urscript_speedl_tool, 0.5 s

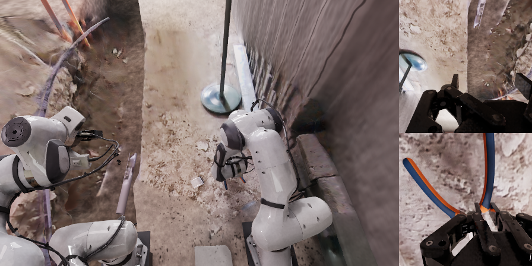R 118 1358 569, -1 100 0, -100 -1 -5, 21. L -430 740 447, -3 88 48, -99 2 -10, 88. Camera 1419, -2 85 53, 100 3 0

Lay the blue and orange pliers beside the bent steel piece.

speedl(in_tool([-0.035, 0.058, -0.011, 0.00, 0.00, 0.44]), a=5) # right
rq_move(255) # right
speedl(in_tool([0.000, 0.000, 0.000, 0.00, 0.00, 0.00]), a=5) # left
rq_move(0) # left
